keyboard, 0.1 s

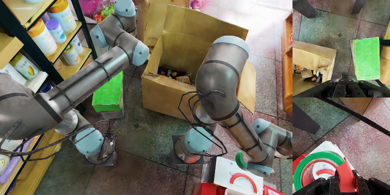R 598 945 150, 0 100 -1, 84 0 55, 32. L -61 712 609, 2 99 10, -99 1 10, 0. Camera 1421, 2 89 46, 100 -2 0

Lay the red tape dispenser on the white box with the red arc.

R> f22 s8 e1 x31 L> d22 f13 w4 k2 x1
